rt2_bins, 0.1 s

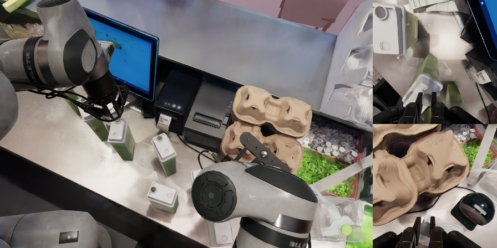R 342 -46 231, 45 -20 -87, -41 -91 0, 18. L 356 370 231, -10 -16 -98, 83 -56 0, 17. Camera 105 27 906, 41 18 -89, 41 -91 0

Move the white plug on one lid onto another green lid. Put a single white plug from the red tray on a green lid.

0 126 128 125 128 128 128 255 128 128 126 128 128 128 255
